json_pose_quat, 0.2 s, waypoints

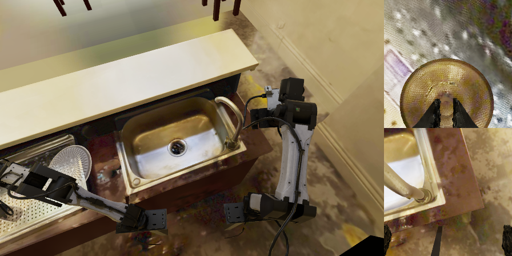R 273 -278 308, 48 -1 -88, 0 -100 2, 94. L 200 749 25, 14 41 -90, 93 -36 -2, 13. Camera -113 10 963, 49 -2 -87, -8 -100 -2
{"right": {"position": [0.273, -0.278, 0.308], "rotation": [0.007, 0.969, 0.002, 0.245], "gripper": 0.094}, "left": {"position": [0.200, 0.749, 0.025], "rotation": [0.131, -0.805, -0.551, -0.176], "gripper": 0.013}}

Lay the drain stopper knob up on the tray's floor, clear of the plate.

{"right": {"rotation": [0.007, 0.969, 0.001, 0.245]}, "left": {"position": [0.197, 0.767, 0.032], "rotation": [0.151, -0.792, -0.553, -0.210], "gripper": 0.000}}
